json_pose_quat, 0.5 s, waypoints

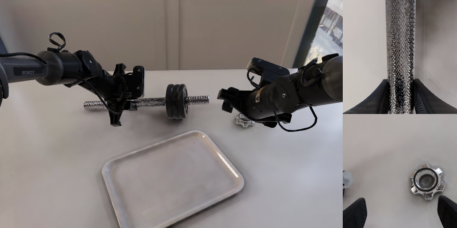R 478 -181 68, 66 15 -73, -16 -93 -33, 77. L 561 99 34, 50 -34 -79, -84 4 -55, 25. Camera -2 -16 460, 77 1 -64, 0 -100 -2
{"right": {"position": [0.478, -0.181, 0.068], "rotation": [0.129, -0.922, 0.132, -0.341], "gripper": 0.077}, "left": {"position": [0.561, 0.099, 0.034], "rotation": [0.084, -0.621, 0.716, -0.309], "gripper": 0.025}}

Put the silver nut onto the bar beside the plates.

{"right": {"position": [0.471, -0.212, 0.056], "rotation": [0.059, -0.917, -0.017, -0.393], "gripper": 0.076}, "left": {"position": [0.563, 0.100, 0.035], "rotation": [0.087, -0.621, 0.713, -0.312], "gripper": 0.000}}
